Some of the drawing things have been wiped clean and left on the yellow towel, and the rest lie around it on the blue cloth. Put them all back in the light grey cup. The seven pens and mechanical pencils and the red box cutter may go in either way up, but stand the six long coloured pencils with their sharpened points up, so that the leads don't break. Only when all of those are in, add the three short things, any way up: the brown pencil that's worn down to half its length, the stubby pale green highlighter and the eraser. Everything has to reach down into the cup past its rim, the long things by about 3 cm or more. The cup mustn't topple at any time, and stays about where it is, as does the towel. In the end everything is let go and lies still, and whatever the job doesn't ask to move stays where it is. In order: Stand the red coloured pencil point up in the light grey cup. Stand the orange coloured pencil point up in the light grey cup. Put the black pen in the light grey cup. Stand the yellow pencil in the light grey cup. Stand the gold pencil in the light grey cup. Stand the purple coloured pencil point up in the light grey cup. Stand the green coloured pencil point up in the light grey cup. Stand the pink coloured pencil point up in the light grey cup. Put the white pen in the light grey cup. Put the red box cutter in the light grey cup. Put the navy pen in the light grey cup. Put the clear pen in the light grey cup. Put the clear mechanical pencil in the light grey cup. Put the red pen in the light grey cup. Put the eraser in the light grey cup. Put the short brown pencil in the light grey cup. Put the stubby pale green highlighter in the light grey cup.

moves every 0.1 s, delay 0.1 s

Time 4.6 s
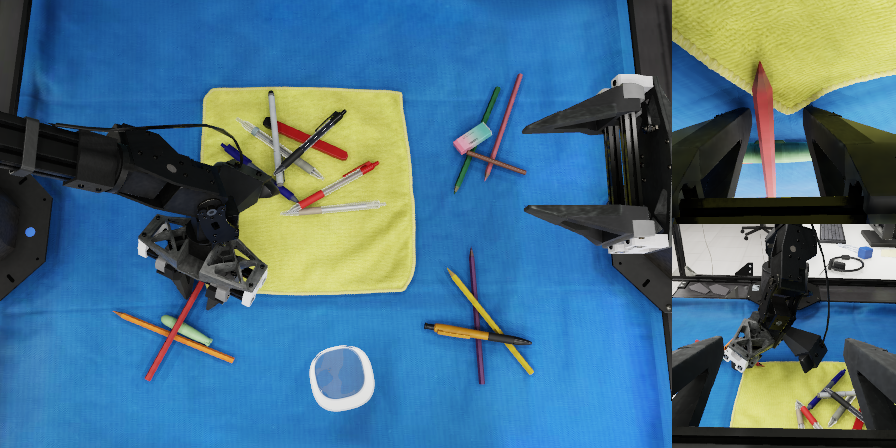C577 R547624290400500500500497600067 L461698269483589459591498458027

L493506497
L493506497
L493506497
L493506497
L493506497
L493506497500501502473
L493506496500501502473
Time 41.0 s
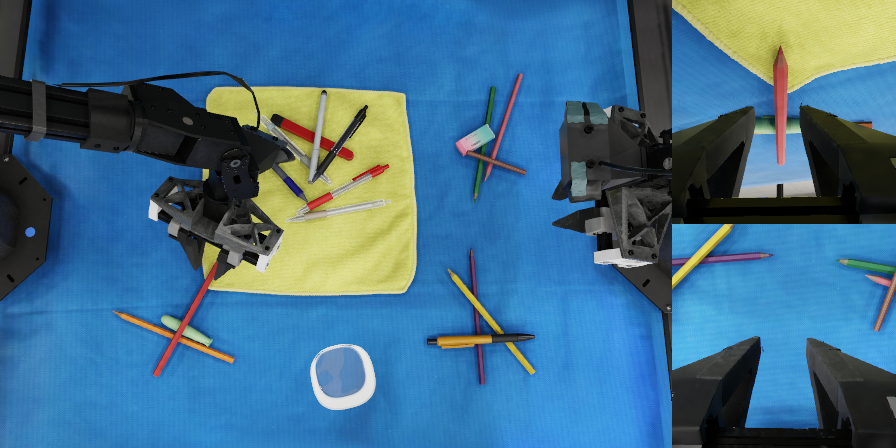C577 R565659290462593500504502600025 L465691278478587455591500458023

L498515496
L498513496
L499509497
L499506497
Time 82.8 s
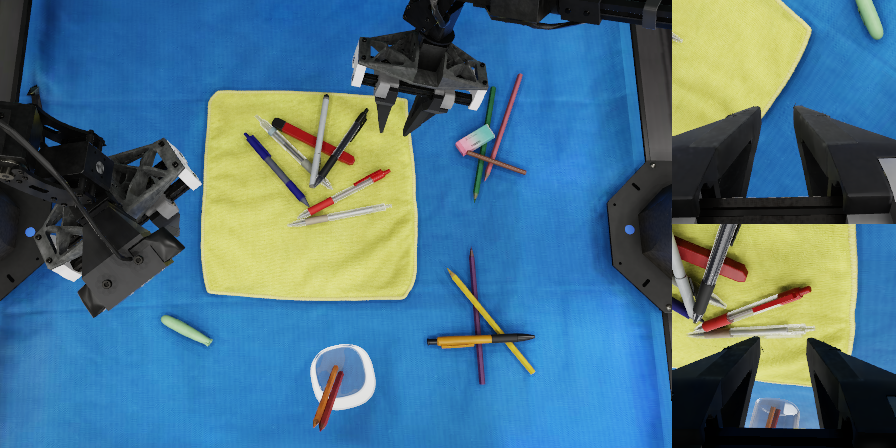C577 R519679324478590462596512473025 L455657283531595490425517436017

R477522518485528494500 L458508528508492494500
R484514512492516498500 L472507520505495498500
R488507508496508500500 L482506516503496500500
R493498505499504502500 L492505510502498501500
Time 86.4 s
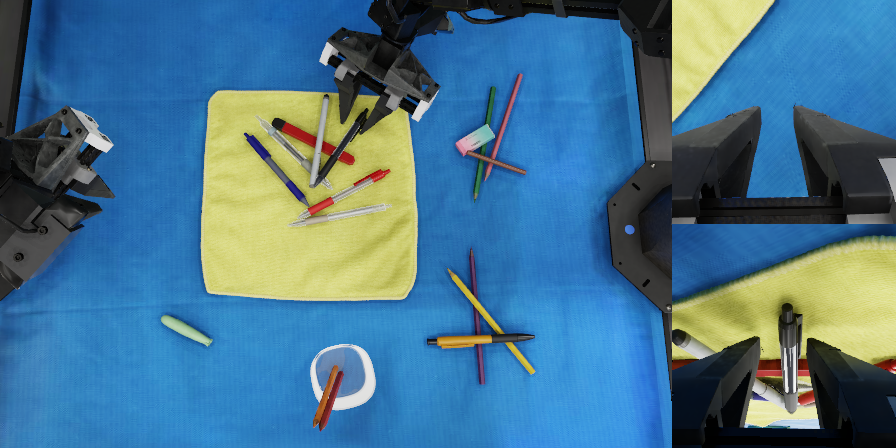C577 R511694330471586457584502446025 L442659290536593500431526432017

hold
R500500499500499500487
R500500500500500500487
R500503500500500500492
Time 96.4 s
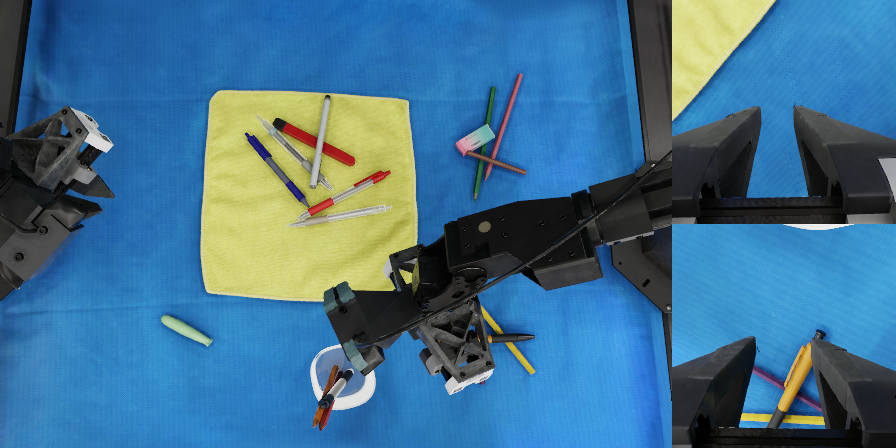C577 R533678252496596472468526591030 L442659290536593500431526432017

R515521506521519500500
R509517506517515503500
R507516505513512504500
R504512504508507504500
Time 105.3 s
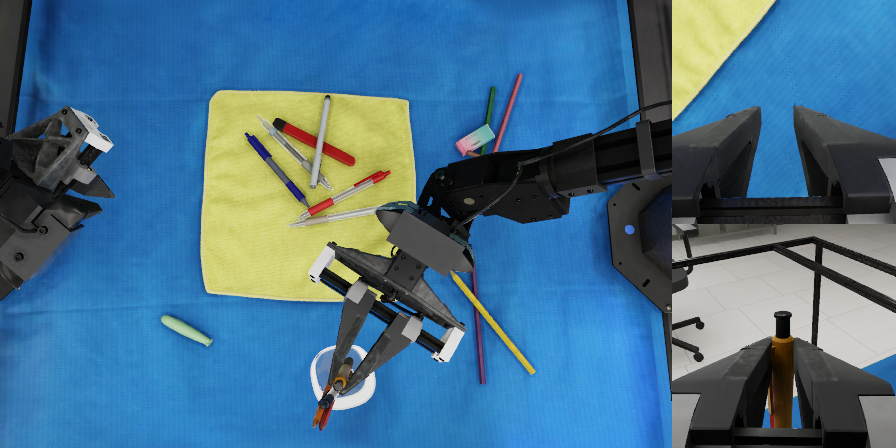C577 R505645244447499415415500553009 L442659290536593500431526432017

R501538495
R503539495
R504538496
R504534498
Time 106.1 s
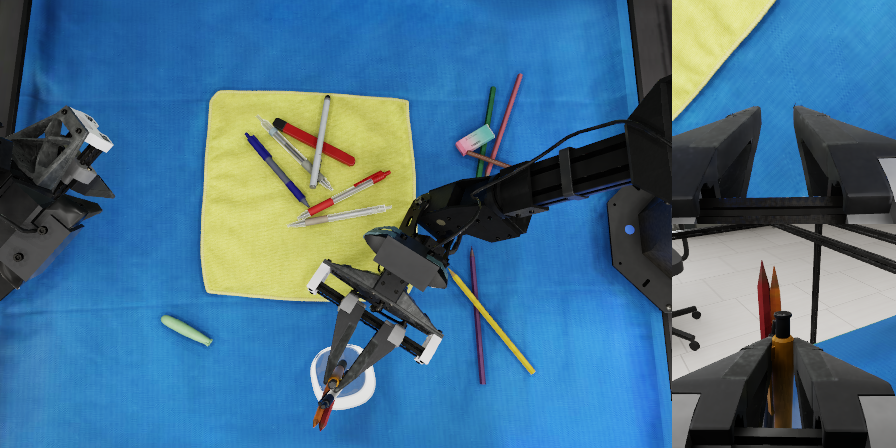C577 R504664243446499416416501554009 L442659290536593500431526432017

R504505498
R504503498
R504502498
R504502498
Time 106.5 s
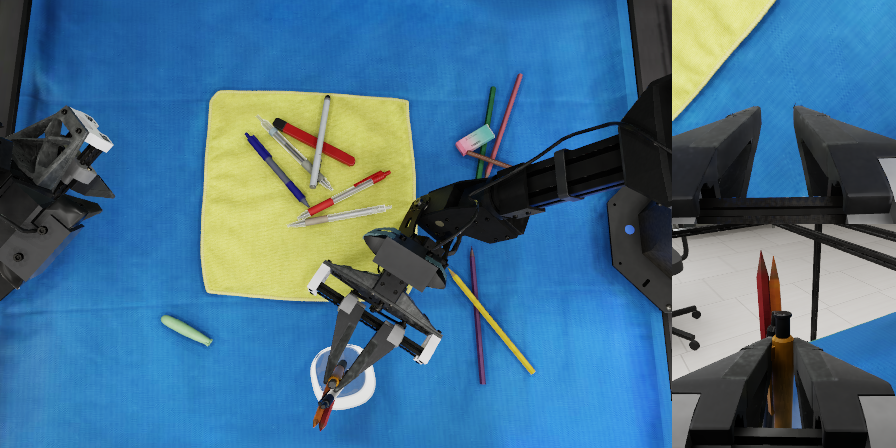C577 R504665243446499416416501554009 L442659290536593500431526432017

R504503498
R503502498
R502501498
R502501499
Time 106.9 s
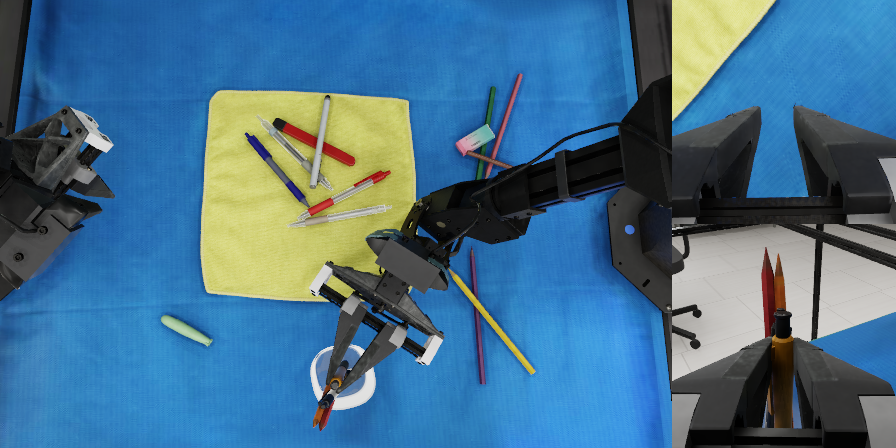C577 R505666243447499415415501553009 L442659290536593500431526432017

hold
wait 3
R500499500500500500514
R499499501501501500511
R500500500501500500508
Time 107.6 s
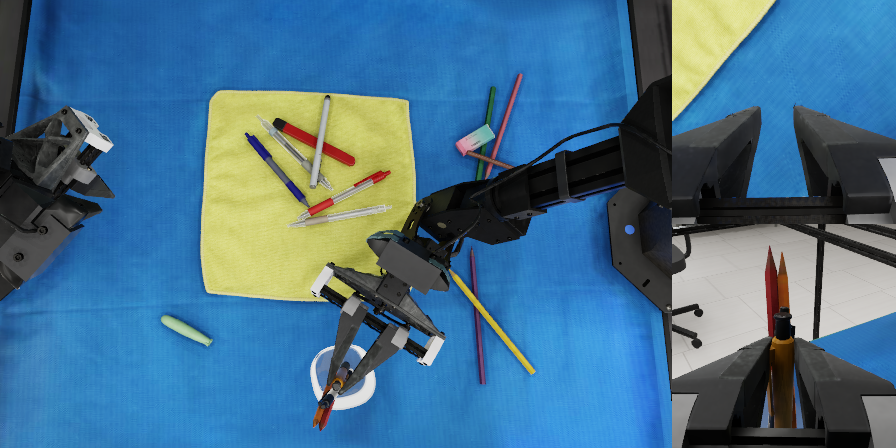C577 R505666243447500415415501553018 L442659290536593500431526432017

hold
hold
hold
R503494505500502500500
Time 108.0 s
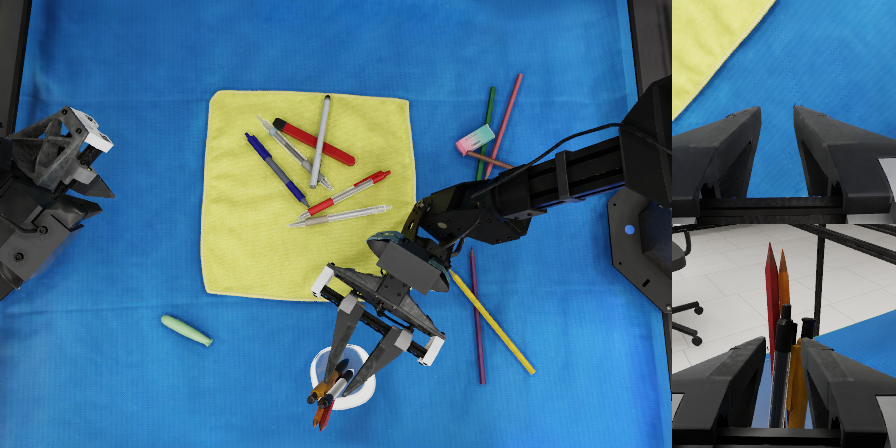C577 R505666243447500415415501553019 L442659290536593500431526432017

R506489511500503500500
R513486519510511497500
R517486527520519493500
R518491528527525489500
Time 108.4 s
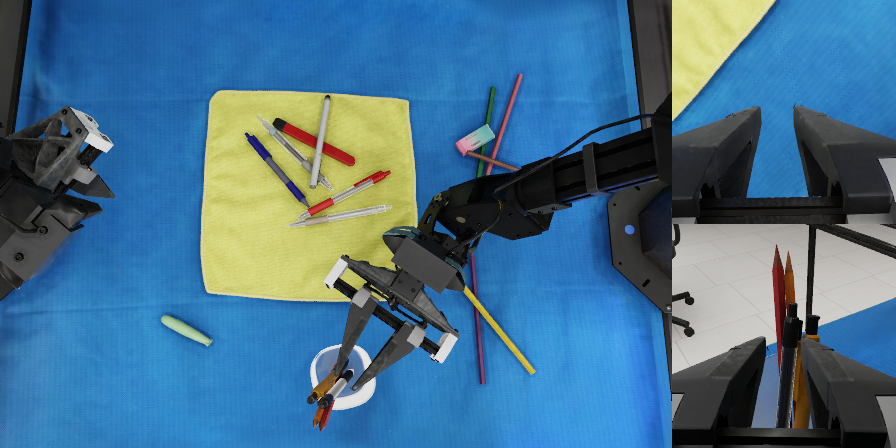C577 R510663247439512422421497561019 L442659290536593500431526432017

R518496525529528486500
R521503521526529482500
R525507521523530479500
R526511524517532475500
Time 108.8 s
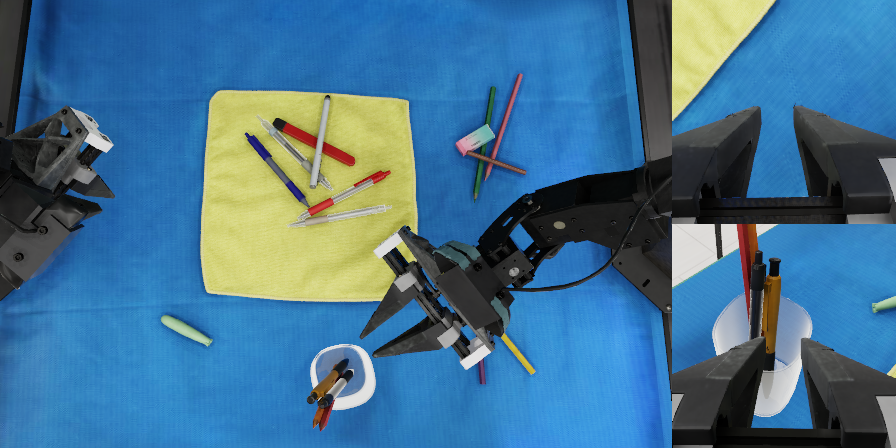C577 R516662255423547456444485581019 L442659290536593500431526432017

R528514525513534472500
R528517525509534469500
R527516522504534468500
R525516518499535467500
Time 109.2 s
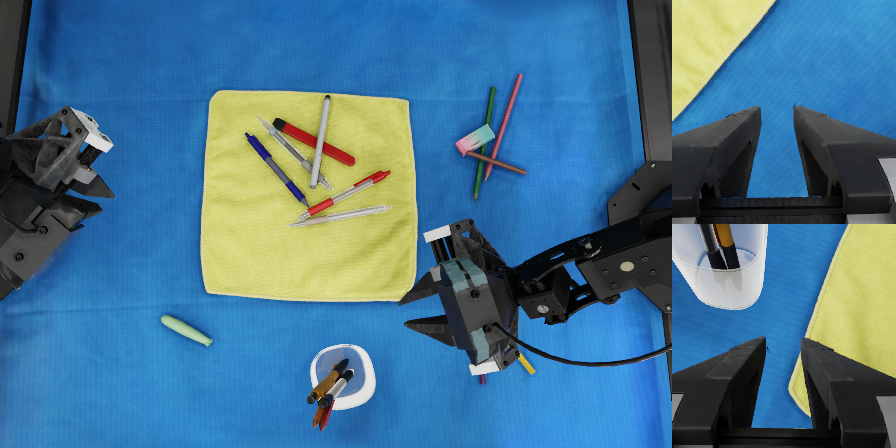C577 R527668264436577494476487596019 L442659290536593500431526432017

R523517516496535466500
R522520514492536466500
R520520514490537466500
R517520514486538467500
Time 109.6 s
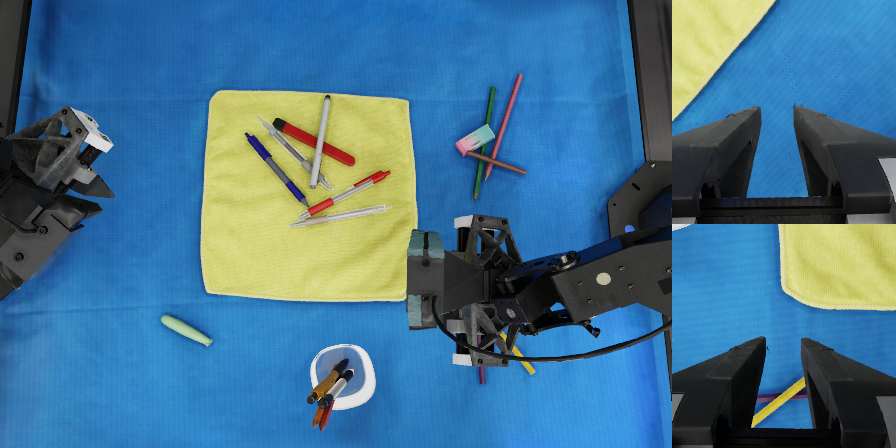C577 R536674269473596507514497599019 L442659290536593500431526432017

R516520513484538468500
R513519511481538471500
R512519509480539472500
R509519507482534478500
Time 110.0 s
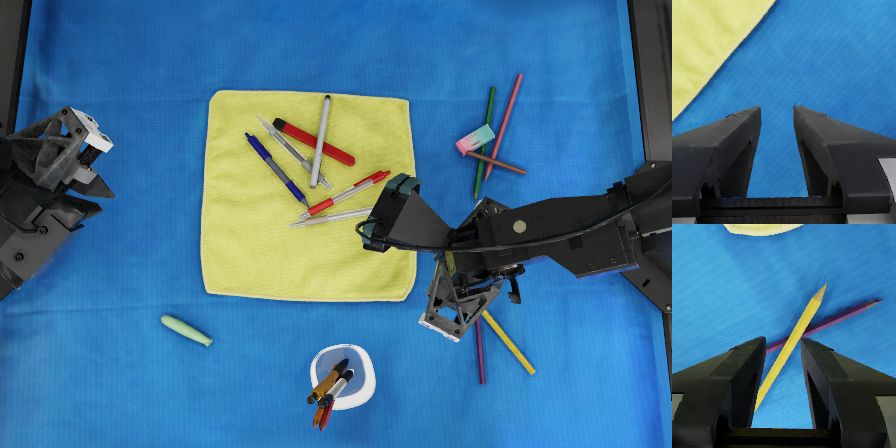C577 R542681272509599490557503582019 L442659290536593500431526432017

R508518507485529482500
R504515505490519488500
R504514504494512491500
R503510503498506494500
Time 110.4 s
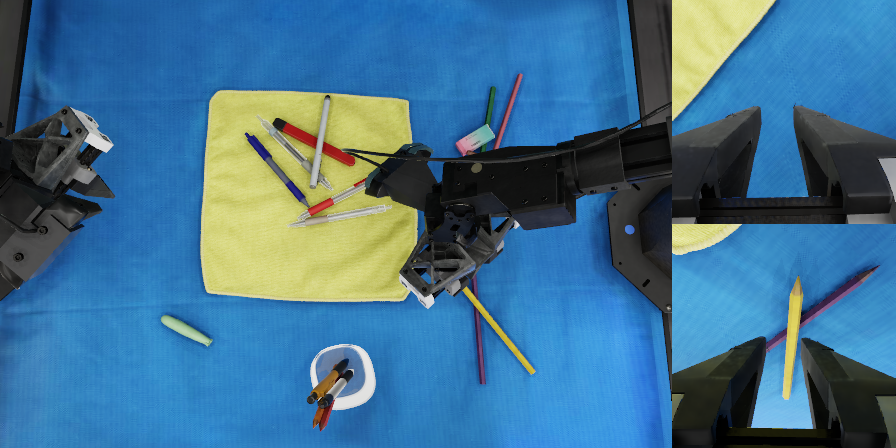C577 R543686274519594472577503564019 L442659290536593500431526432017

R502506502500503496500
R502504502500501497500
R502504502
R501504502
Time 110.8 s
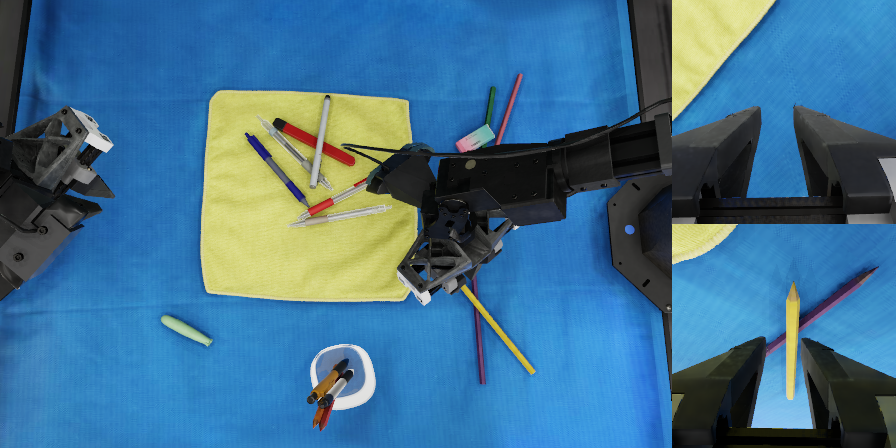C577 R544687274520594471578502563019 L442659290536593500431526432017

R501503502
R501502502
R500501502
hold
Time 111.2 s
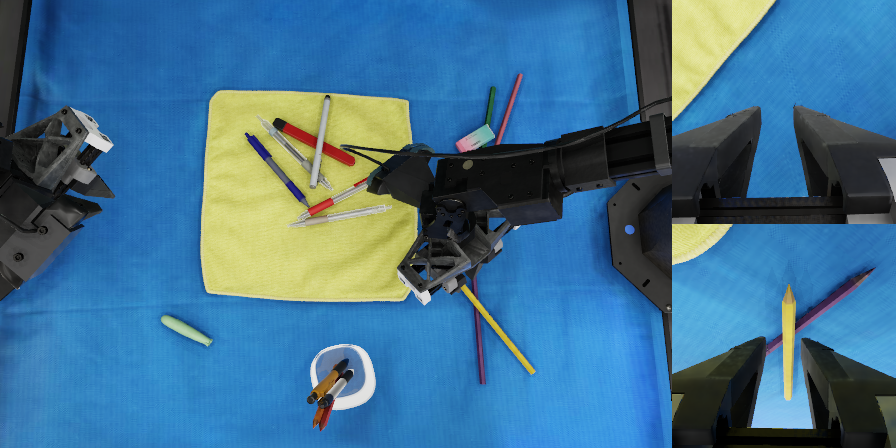C577 R544688275522593471578501563019 L442659290536593500431526432017

hold
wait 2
R499505499
R499511498
R500516499
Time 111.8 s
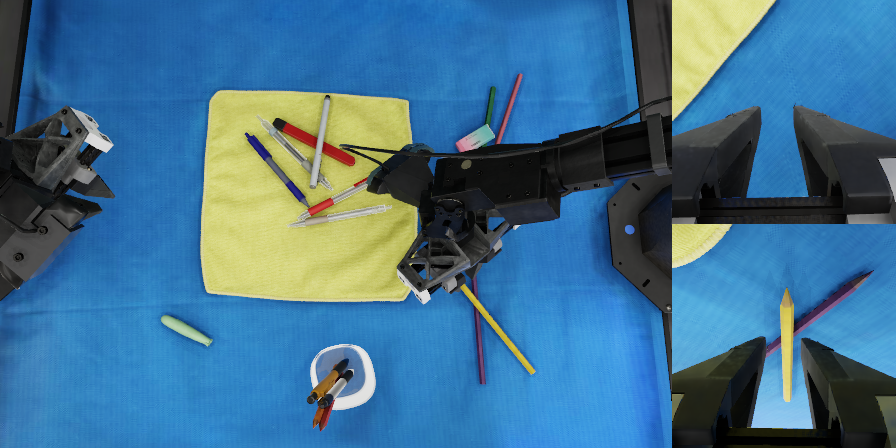C577 R544689275522593471578501562019 L442659290536593500431526432017

R502518498
R503517498
R504515498
R504511498
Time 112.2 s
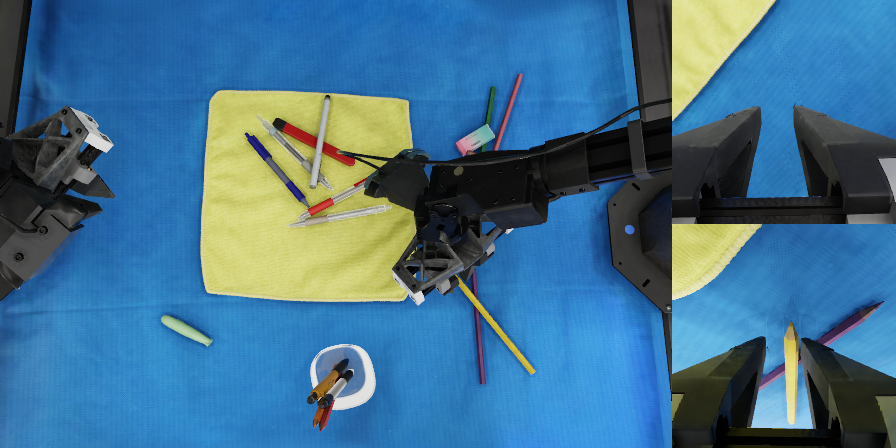C577 R543694275521593471579501562019 L442659290536593500431526432017

R504508498
R504505498
R504503498
R505502498
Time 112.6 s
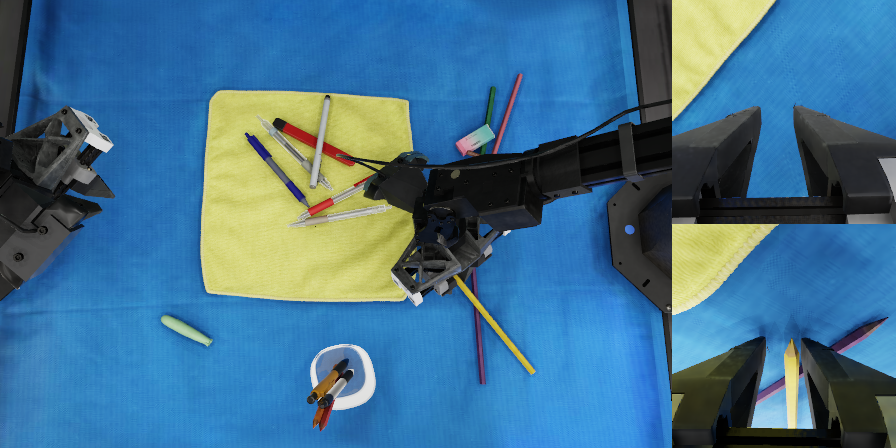C577 R543696275521593471579501561019 L442659290536593500431526432017

R504502498
R504502498
R503501498
R502500498
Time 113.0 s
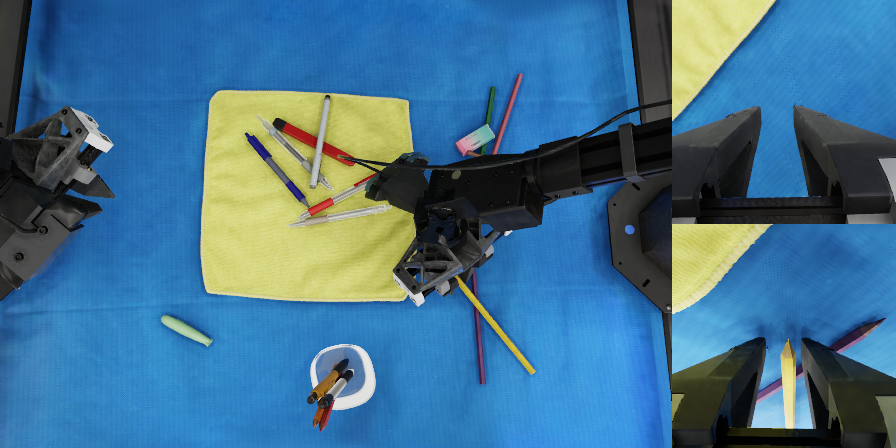C577 R544696275522593471579501562019 L442659290536593500431526432017

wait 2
R502500501
R503500502
R502500502500499500481
R499499502500500501481
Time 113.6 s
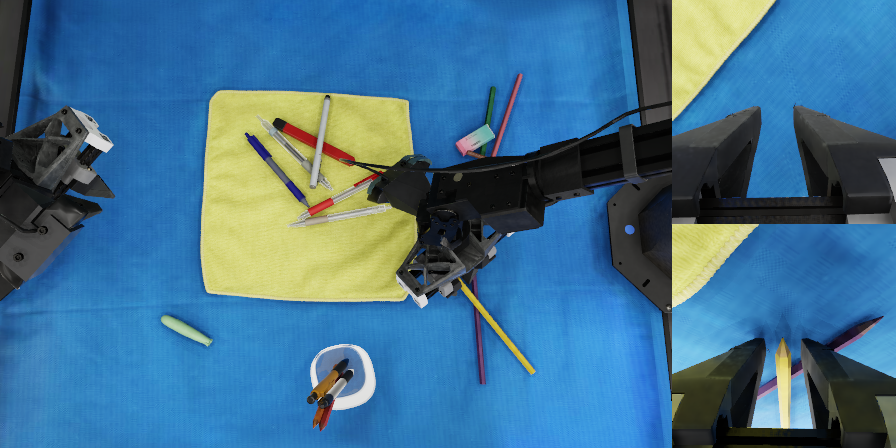C577 R545697274523593471578500563007 L442659290536593500431526432017

R499499502500500501492
R499499502
R499499502
R499499501
R499499501
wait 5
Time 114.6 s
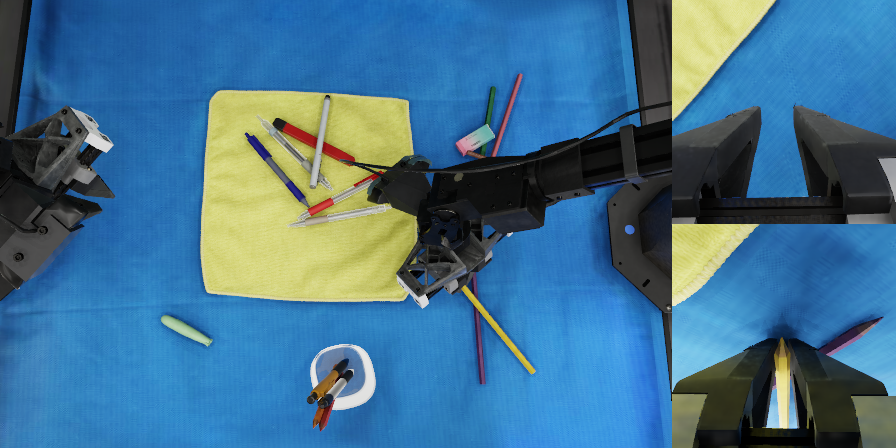C577 R545697274522593471578501563005 L442659290536593500431526432017

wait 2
R500493500
R499487500
R495472496500499501496
R490459493
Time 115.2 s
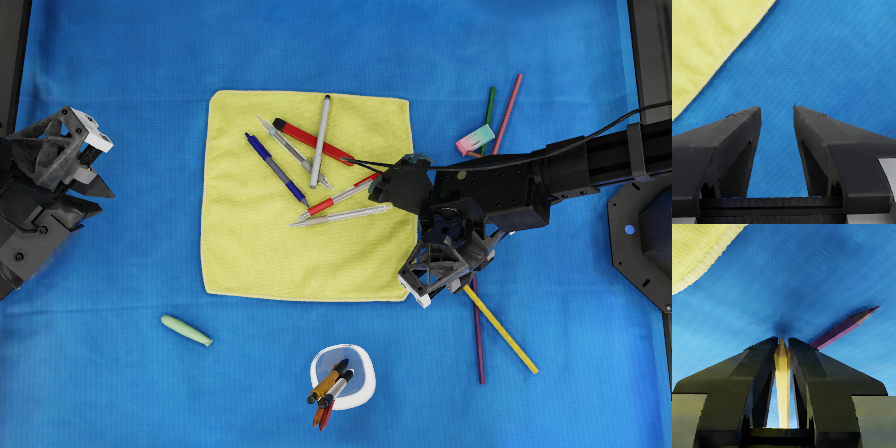C577 R545693274522593471577501564005 L442659290536593500431526432017

R482445487495490510496
R477439480491480518496
R471437476489472525496
R469439473489469528496
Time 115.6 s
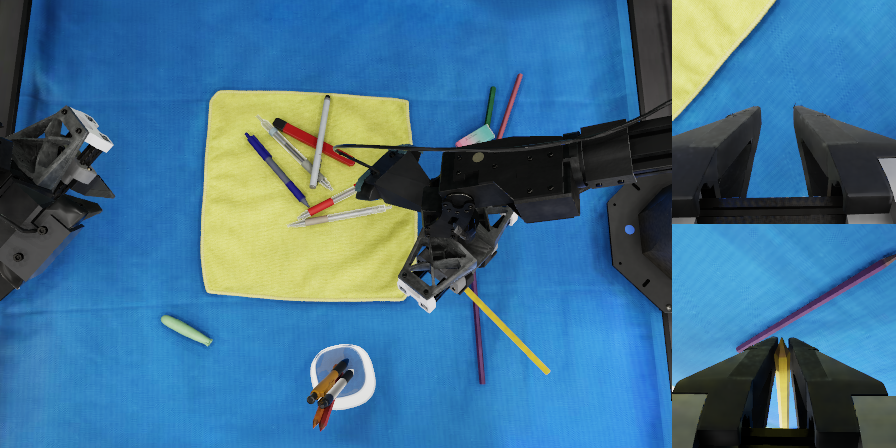C577 R539674270512594467562519576005 L442659290536593500431526432017

R466441472490468530496
R465441470490468531496
R463442469492468533496
R463444469493468534496
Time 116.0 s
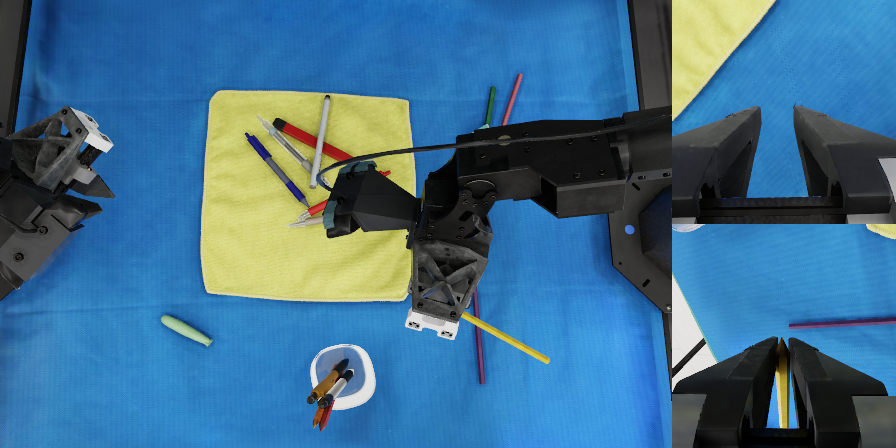C577 R528655262494590457516543589005 L442659290536593500431526432017

R463446468495467537496
R462447468496467538496
R463450469498467541496
R464454469499467543496
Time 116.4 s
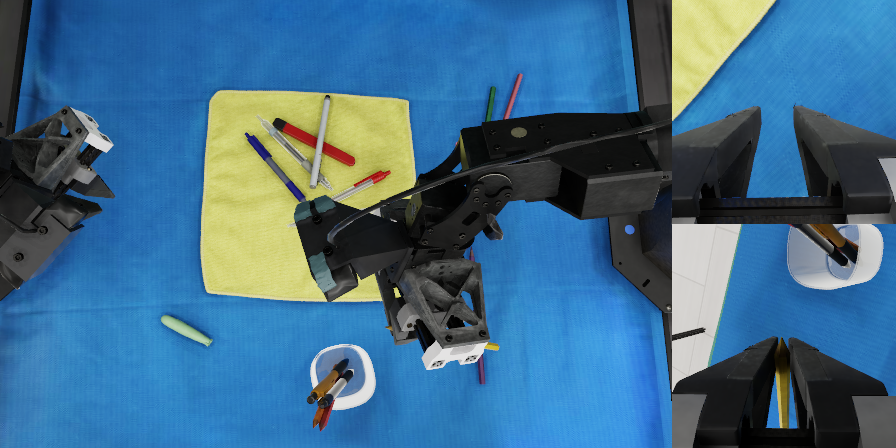C577 R516639253474581447458540582005 L442659290536593500431526432017

R467464471500468545496
R470472472502469546496
R474487475502477537496
R478501477501484528496
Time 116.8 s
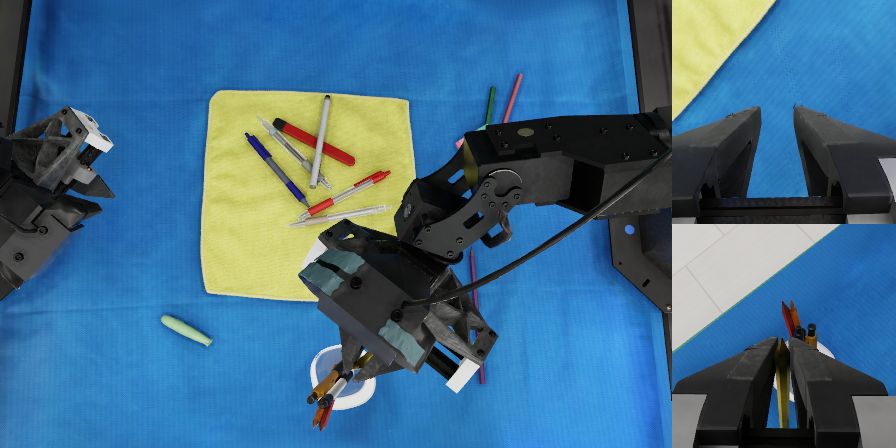C577 R506628245456564436418501557005 L442659290536593500431526432017

R486512482499492514496
R491516487498497504496
R496512491
R498507493
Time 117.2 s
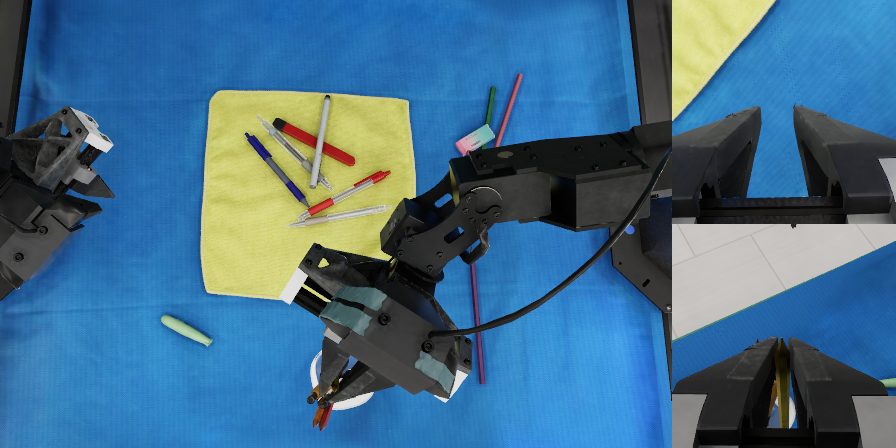C577 R503632242453558434415490551005 L442659290536593500431526432017

R499504494
R499504494
R499504494
R499503494
R499502495
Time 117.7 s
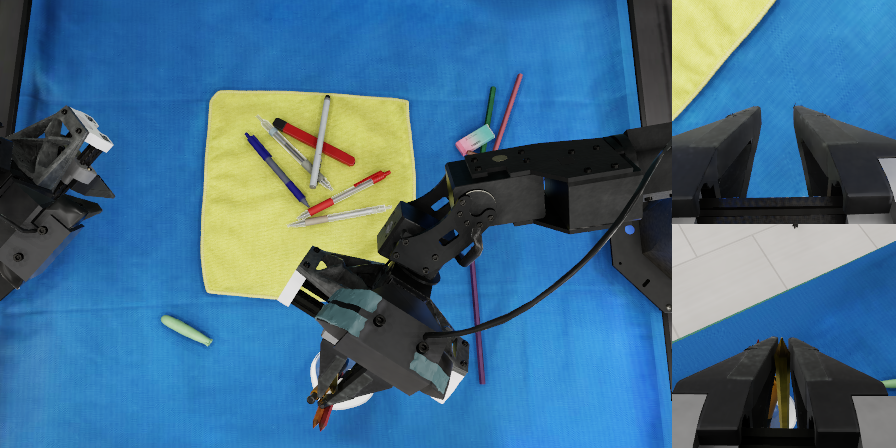C577 R503632242454558433415491551005 L442659290536593500431526432017

R499500497
hold
hold
hold
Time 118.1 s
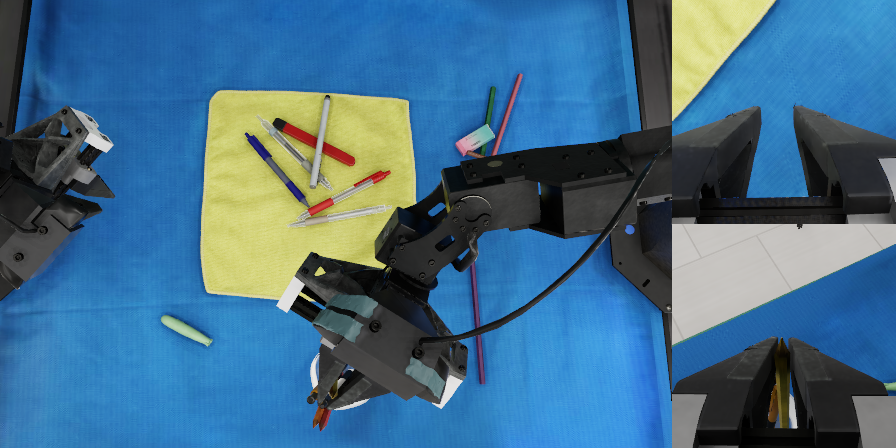C577 R503633241454558433414492551005 L442659290536593500431526432017

R498503499
R498506498
R498518498
R499528498
R499536498
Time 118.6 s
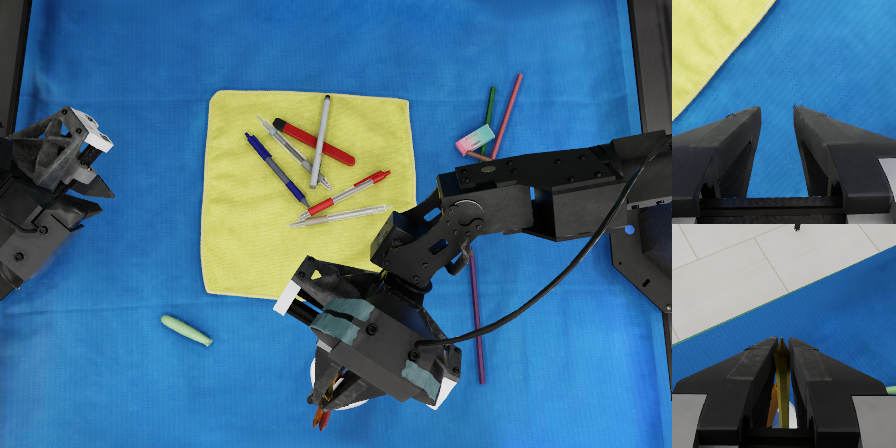C577 R502637240454558433414490551005 L442659290536593500431526432017

R498537499
R499538499
R501538500
R502533500
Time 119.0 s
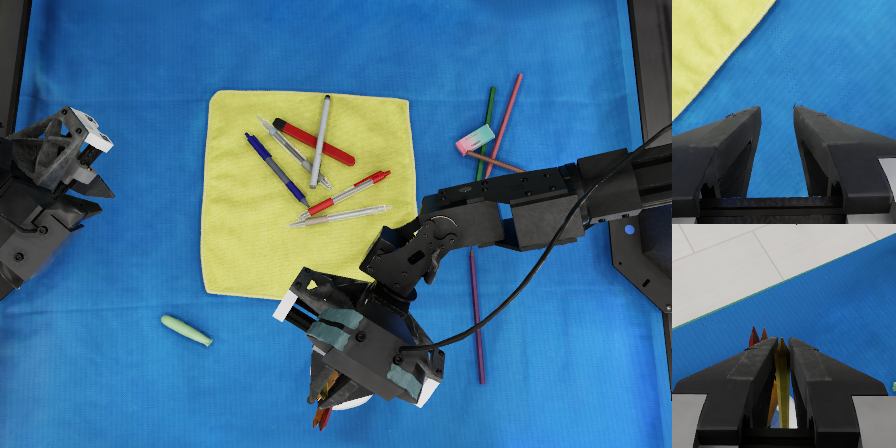C577 R501649240454558433414490551005 L442659290536593500431526432017

R502530500
R502522500
R503516500
R503509500
